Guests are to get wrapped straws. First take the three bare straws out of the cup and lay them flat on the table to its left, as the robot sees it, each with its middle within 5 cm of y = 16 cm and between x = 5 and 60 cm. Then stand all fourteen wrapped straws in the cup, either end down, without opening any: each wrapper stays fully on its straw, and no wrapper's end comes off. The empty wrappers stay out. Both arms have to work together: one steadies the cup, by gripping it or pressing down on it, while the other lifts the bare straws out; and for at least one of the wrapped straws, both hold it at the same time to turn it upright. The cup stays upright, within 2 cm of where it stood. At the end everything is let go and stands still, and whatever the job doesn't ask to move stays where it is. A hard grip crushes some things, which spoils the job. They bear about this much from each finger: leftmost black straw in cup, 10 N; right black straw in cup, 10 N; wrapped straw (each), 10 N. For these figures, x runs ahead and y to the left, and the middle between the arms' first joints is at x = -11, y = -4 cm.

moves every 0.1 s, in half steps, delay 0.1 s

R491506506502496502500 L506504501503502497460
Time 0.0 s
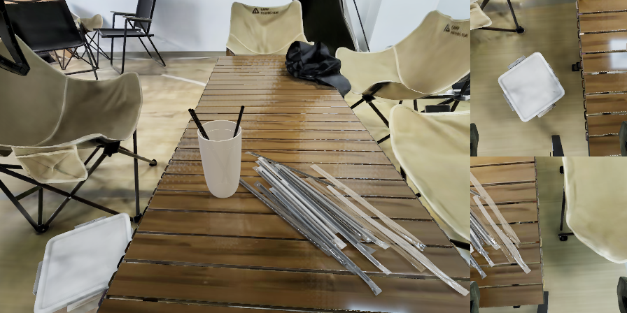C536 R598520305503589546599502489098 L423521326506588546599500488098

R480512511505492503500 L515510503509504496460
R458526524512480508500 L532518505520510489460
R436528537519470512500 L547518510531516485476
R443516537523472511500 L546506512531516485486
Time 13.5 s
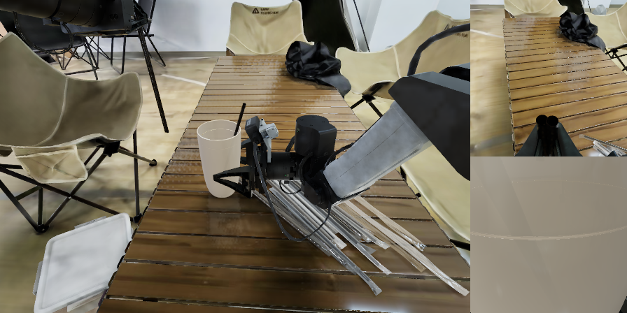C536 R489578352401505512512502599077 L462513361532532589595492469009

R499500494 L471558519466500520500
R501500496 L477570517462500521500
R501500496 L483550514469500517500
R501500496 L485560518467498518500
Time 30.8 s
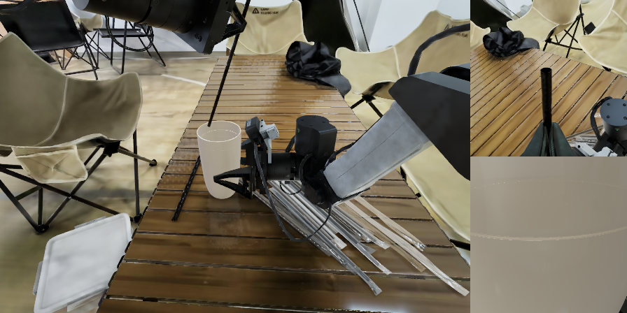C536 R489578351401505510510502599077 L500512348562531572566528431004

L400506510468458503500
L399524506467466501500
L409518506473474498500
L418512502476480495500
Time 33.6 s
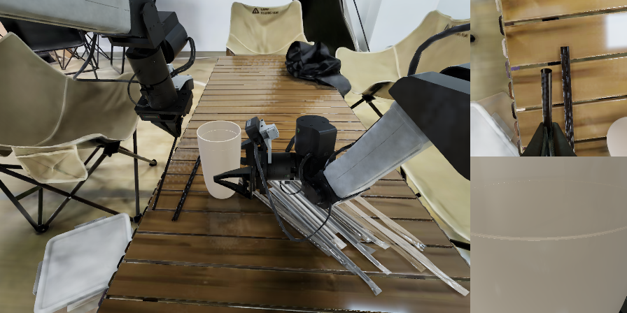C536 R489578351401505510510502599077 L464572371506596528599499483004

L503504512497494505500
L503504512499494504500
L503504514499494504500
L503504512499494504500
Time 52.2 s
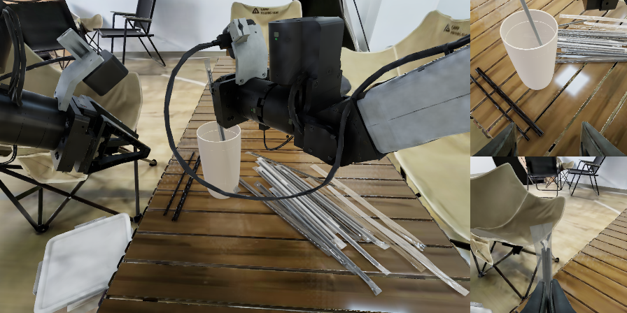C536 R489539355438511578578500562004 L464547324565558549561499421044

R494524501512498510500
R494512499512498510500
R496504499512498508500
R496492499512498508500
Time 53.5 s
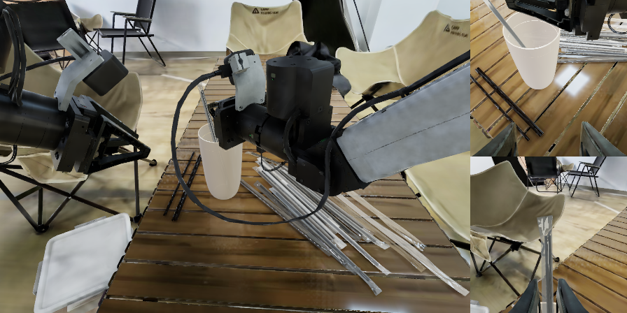C536 R489547355438508578578500562015 L464547324565558549561499421044

R505484487507498505500
R513480477
R528468459
R539438444
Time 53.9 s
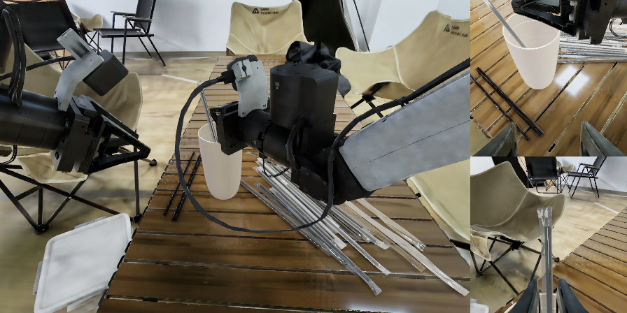C536 R490549353438509578578500562015 L464547324565558549561499421044

R542410441510500506500
R558394438505500503513
R572406437497500497513
R579436468480502486507
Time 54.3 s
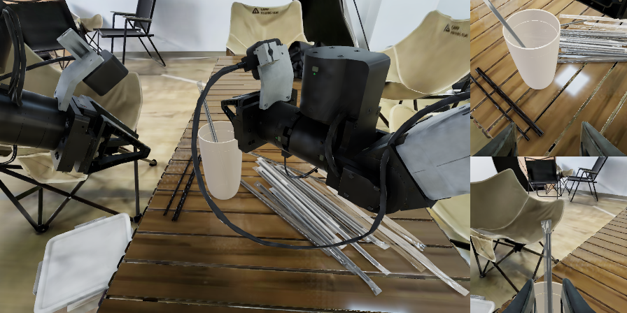C536 R497539344438506578578500562024 L464547324565558549561499421044

R577460505468504476500
R574488539456506469500
R569500544449504466500
R567504534448502467500
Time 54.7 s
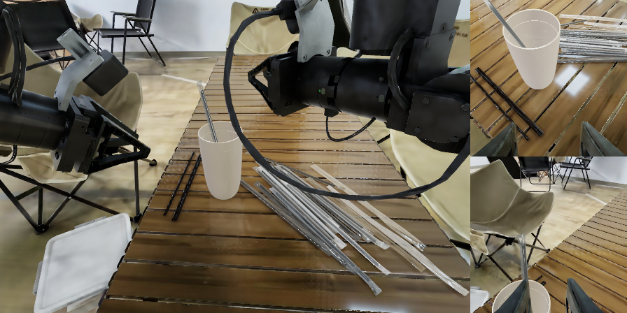C536 R509529346442518579581500559027 L464547324565558549561499421044

R564510529445500465500
R557536535443500464500
R553560537441502464500
R545586537441504466500
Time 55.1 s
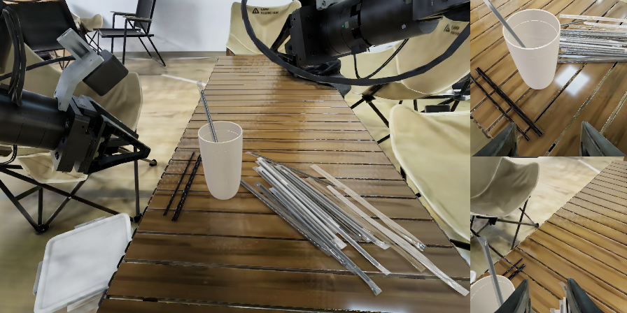C536 R518524357449540576583500556027 L464547324565558549561499421044

R539592536446506467500
R530578526455506473500
R526570525464508477500
R525566529469510478500
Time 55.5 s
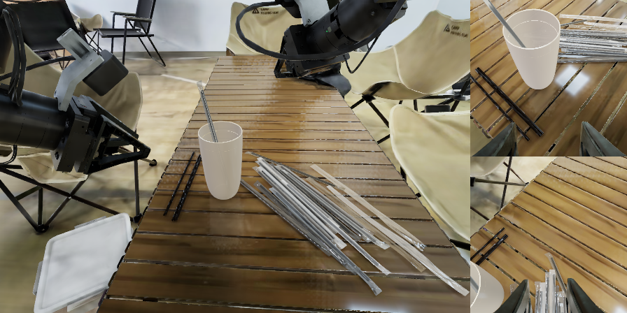C536 R521537365458563565584502554027 L464547324565558549561499421044

R526564541471512478500
R524574542471512478500
R524582534471510478500
R524584523471510478500
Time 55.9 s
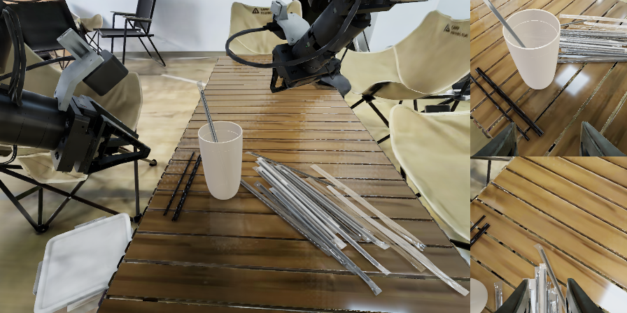C536 R520547374466574558587500550027 L464547324565558549561499421044

R517586511471506482500
R512586499474504483500
R508588490472502484500
R501586485474500485500
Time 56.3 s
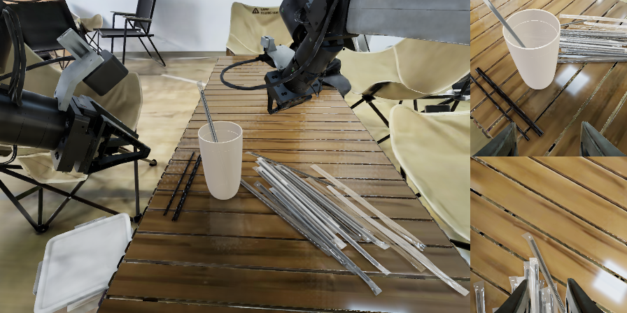C536 R521562378474583549588499548027 L464547324565558549561499421044

R497580484479500488500
R494572475479498490500
R491552477484498491500
R491548477484498491500
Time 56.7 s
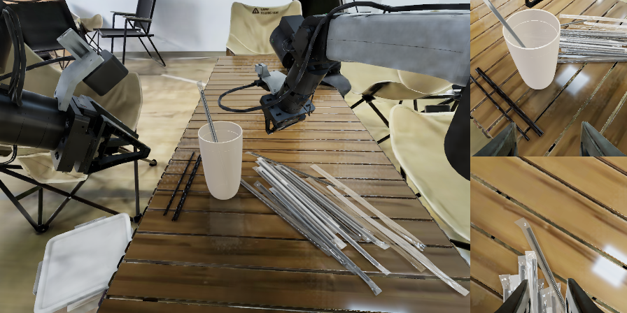C536 R520574378477588541587500549027 L464547324565558549561499421044

R493540479486498493500
R495530479489498494500
R496522480490498494500
R498522482490500494500
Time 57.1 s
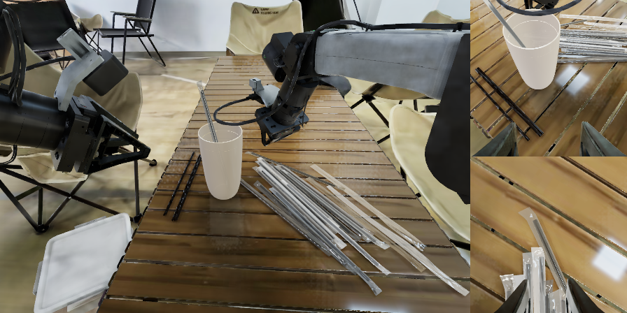C536 R518581376478590537587500550027 L464547324565558549561499421044

R498526482490500494500
R498526482490500494500
R498522482491500496500
R498520482491500496500
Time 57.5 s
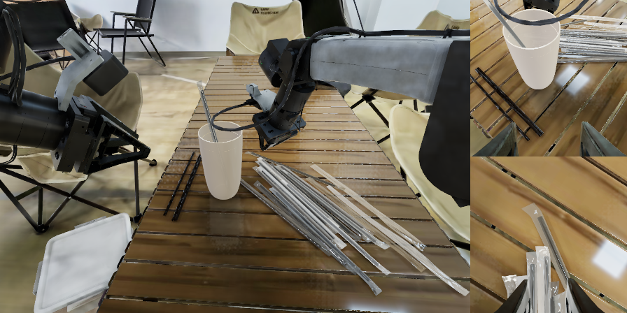C536 R517583376479591536586500551027 L464547324565558549561499421044

R500520484491500496500
R503518485491500496500
R505514485491500496500
R505510487493500495500
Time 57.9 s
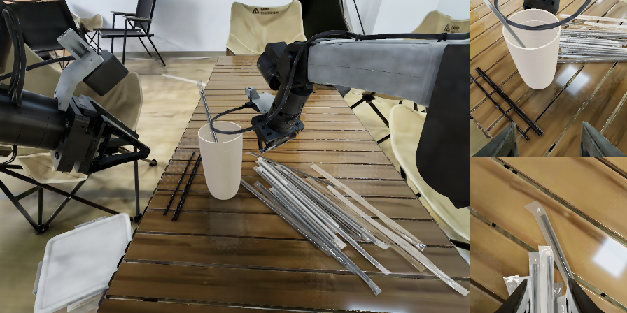C536 R516585375479592535586500551027 L464547324565558549561499421044

R503504487493500497500
R503504487493500497500
R503504487493500497500
R503504487493500497500
R503504487493500497500
R504502489
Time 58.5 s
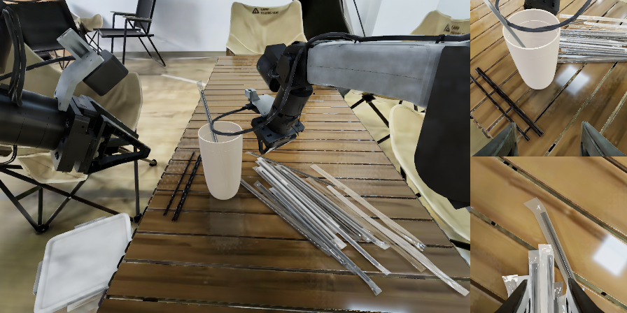C536 R516586375480592534586500551027 L464547324565558549561499421044

R502500491
R501498496
hold
hold
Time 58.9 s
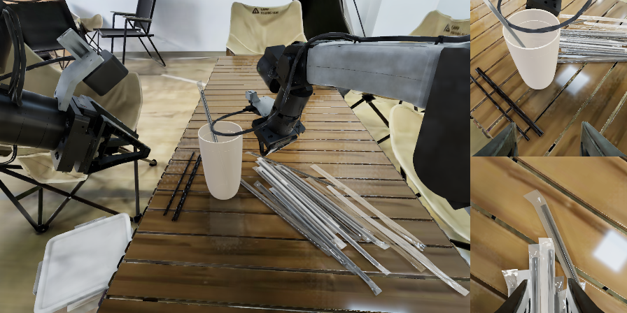C536 R517586374481593532586501551027 L464547324565558549561499421044

hold
hold
R502504500500502498485
R504510499500502498485
R506526499497502495491
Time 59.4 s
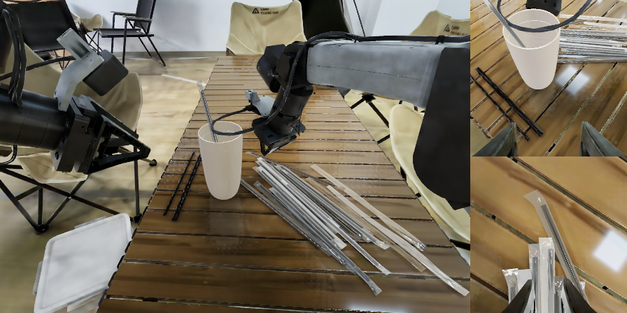C536 R517586374481593532586501551017 L464547324565558549561499421044

R510540500494504493500
R510538498496504493500
R509536496494502493500
R507526494495502495500
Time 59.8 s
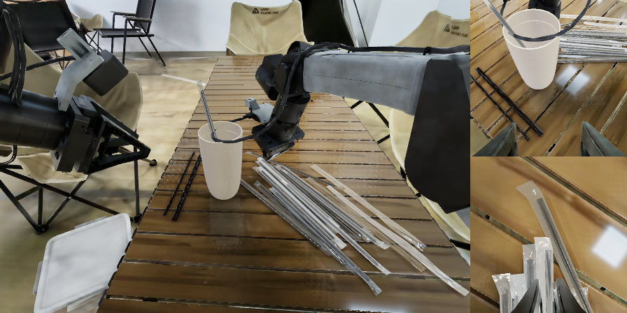C536 R518591373483594530586500551012 L464547324565558549561499421044

R505528495495502497500
R505524495
R505520495
R505520495497502497500
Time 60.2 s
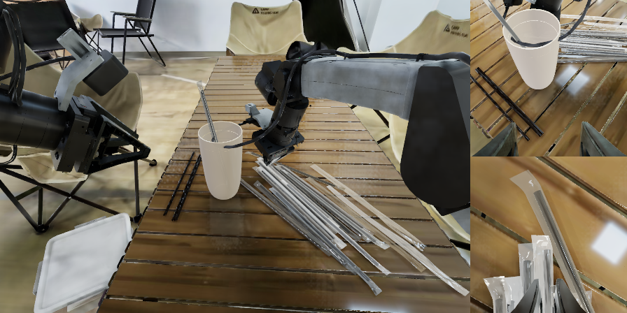C536 R518594373484595528586499551012 L464547324565558549561499421044

R507526494
R505520497497502497500
R503522497
R505522497
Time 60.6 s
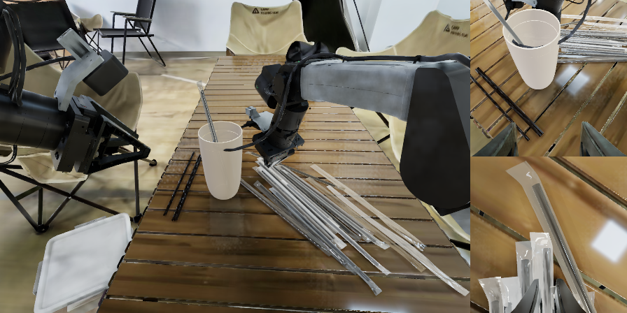C536 R518596372485595527586499550012 L464547324565558549561499421044

R503520497
R503520497
R503520497
R503520497
R503520497497502497494
R503520497497502497494
R505520497
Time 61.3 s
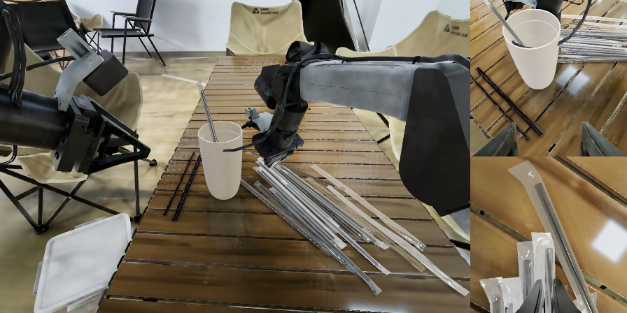C536 R518596372485595527586499551007 L464547324565558549561499421044

R509520496
R509520496
R509520496
R509520496
R509520496
R509520496
R509520496
R509520496
R509520496
R509520496
R509520496
R509520496
R509520496
R509520496
R509520496
R509520496
R509520496
R509520496
R508508498498502498500 L506498499499498494500
R506496501500502500500 L512496497496498491500
R505466505506502501500 L526494490489494480500
R502438510511502504500 L540488485485490470500
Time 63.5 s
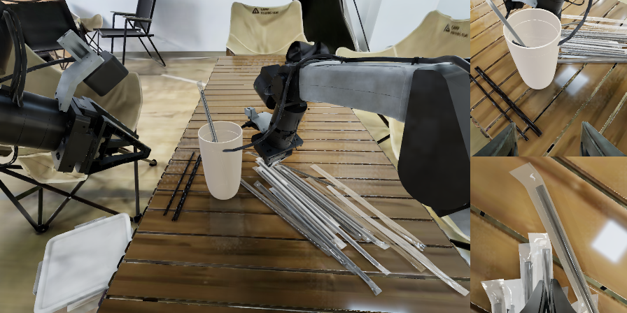C536 R518596372485595527586499551005 L465548324565558549562497422044

R502436510511502504500 L538486485488492472500
R501408512516502507500 L538480487489490470500
R499378515521502510500 L537476492489488468500
R497362515525502511500 L539478489489490468500
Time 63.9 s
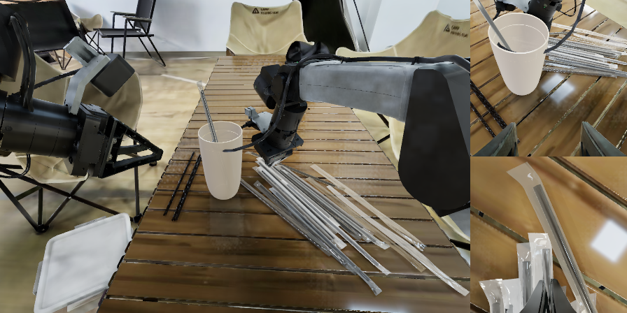C536 R518594372485595528586499550005 L471548321570553547564481426044

R492344508525500513500 L539476491488490466500
R489342498523500511500 L539474493488488466500
R486348491519498510500 L539474493488488466500
R481358469512496508500 L539472493488486466500
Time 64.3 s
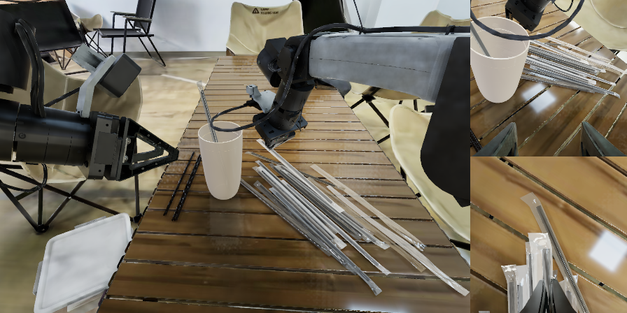C536 R518581373483592535587498550005 L476547319575547546563468429044

R477358454508496507500 L536470498488484466500
R477358442506494507500 L534470498490484465500
R476354440506494507500 L534468498490482465500
R480352439508496508500 L534466498490482463500
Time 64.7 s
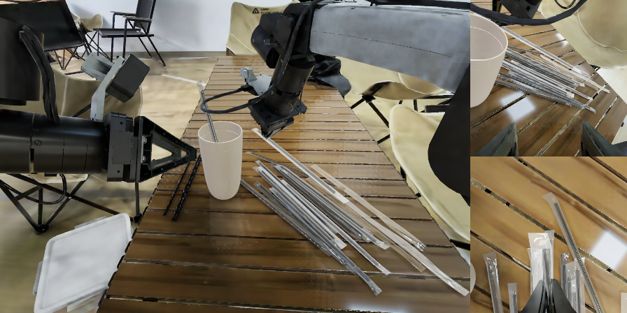C536 R514570368482592534585498552005 L482546316579540545561453436044

R484356438508496508500 L535464500490482463500
R486360436511496512500 L533462503490482463500
R487356439515496513500 L531462503492482463500
R485358442518496516500 L531464501492482463500
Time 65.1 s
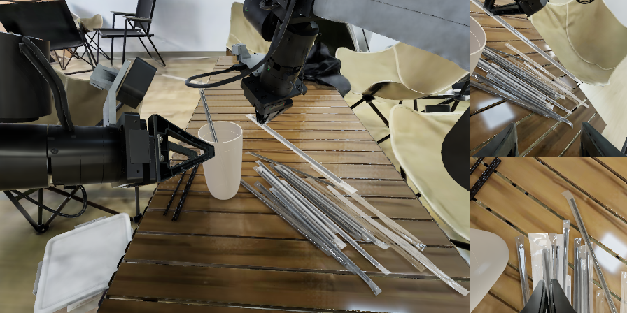C536 R511557360480592534584499554005 L489544314582532547556440443044

R484358448523496520500 L531466501489482461500
R485366450525496521500 L531466503489482461500
R483368459530496524500 L530464504489482461500
R478362466535496527500 L530462504489482461500
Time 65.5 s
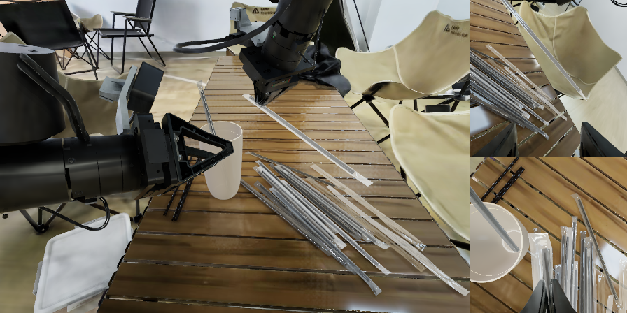C536 R509544352475589538583500556005 L495543311584523548549428451044

R475354469539494530500 L529460502489482461500
R475354471539494530500 L527460502489482461500
R477356470539494530500 L531458501488480456500
R477356470539496530500 L535456500485478450500
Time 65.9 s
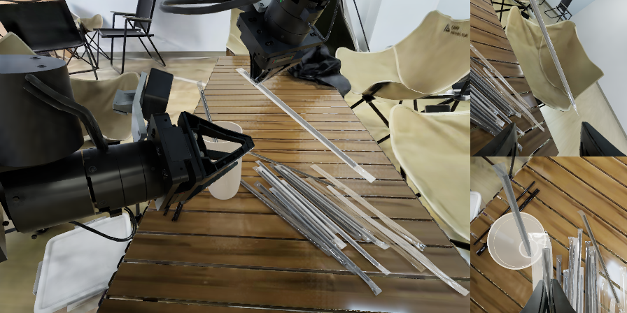C536 R506531347466581547582500558005 L501541309585515551539418459044

R480412467522496518500 L538454498484476448500
R482460465508494508500 L533452499484476448500
R490484474500496502500 L516452507490478455500
R494502475496496499500 L503454512494480464500
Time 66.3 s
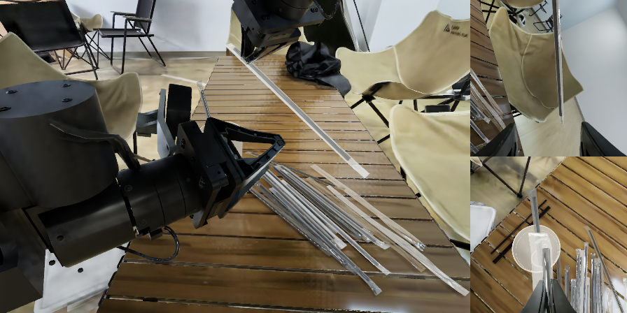C536 R503524342461577551580500560005 L509539306583505555526409469044

R496502474496496499500 L497460513498484472500
R496508474493496497500 L497468507497488478500
R496512474493496495500 L501476504498492484500
R497506478495496497500 L500480502499494486500
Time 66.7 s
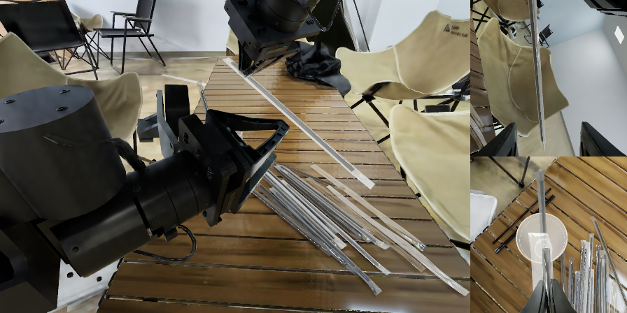C536 R502527339463580547579500562005 L510536307580498560518406472044

R498502484 L501488504498494492500
R499496488 L501496504497496497500
R500488492 L500502502498496500500
R499484494 L500508502497496503500
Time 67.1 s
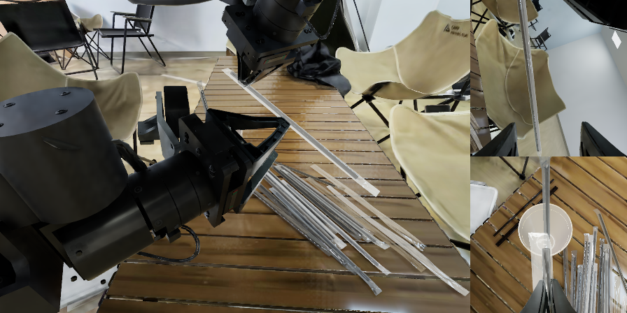C536 R502530338464582545578500562005 L510535307579497561516405474044

R499484494 L500514502497496505500
R499484494 L501512504497498505500
R499482494 L500510502
R499482494 L500506502
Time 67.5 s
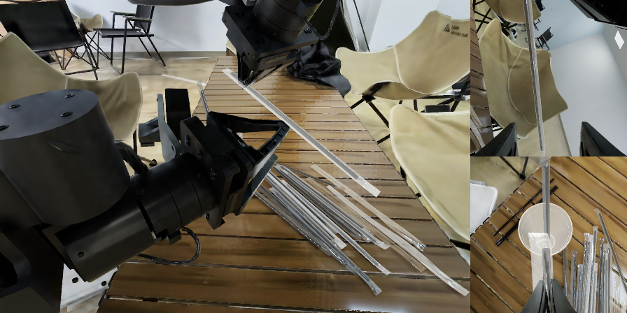C536 R502530338464582545578500562005 L510537307579498561518405475044

R499484494 L500504502
R499482494 L500504502
R499482494
R499482494
R499482494
R499482494
R499482494
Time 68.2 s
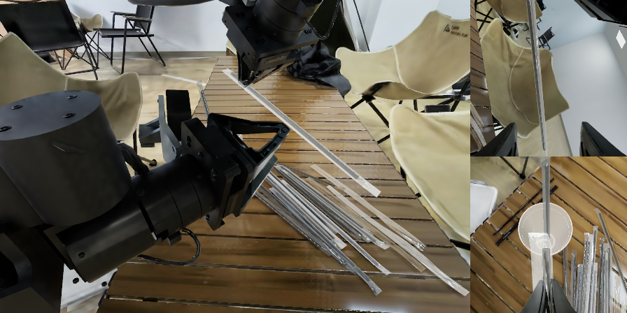C536 R502530338464582545578500562005 L510537307579499561518405475044

R499482494
R499482494
R499482494
R499484494
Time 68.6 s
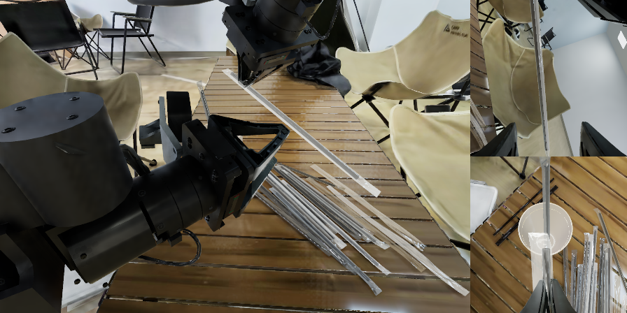C536 R502530338464582545578500562005 L510538308579500562519405475044

R499484494 L508498507
R499482494 L513498511
R499482494 L528498525
R499482494 L541488536
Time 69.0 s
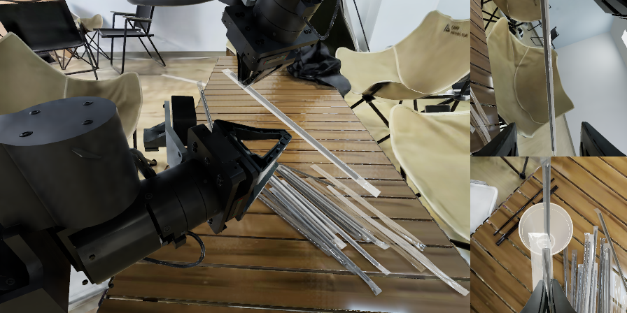C536 R502530338464582545578500562005 L511540308578502562521405477044

R499484496 L550482542503500493500
R499482496 L549476546504500491500
R499482496 L539472536506502489500
R499482496 L529472528506502490500
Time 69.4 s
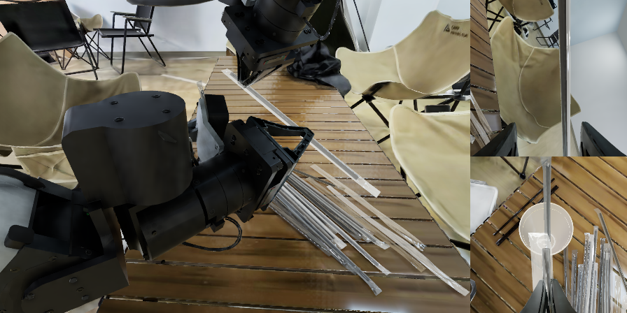C536 R502530338464582545578500562005 L519542314578505563524405478044

R499482496 L514474515506502490500
R499484496 L506472509506502490500
R499484496 L501474506504502491462
R501484496 L501478506505502493462
